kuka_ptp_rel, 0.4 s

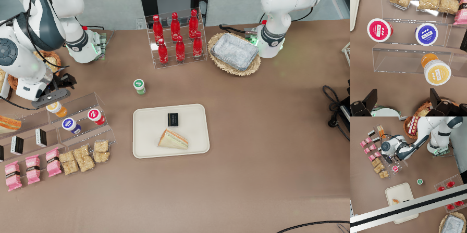R joints 3 -14 7 -135 -2 108 -13, 398 55 279, -20 -11 -97, 42 -91 2, 89. Camera 859 542 1054, -38 -3 -92, 4 100 -5

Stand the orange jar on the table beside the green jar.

PTP_REL {A1 -1.99, A2 2.51, A3 -2.22, A4 2.66, A5 -1.90, A6 0.13, A7 -3.64}
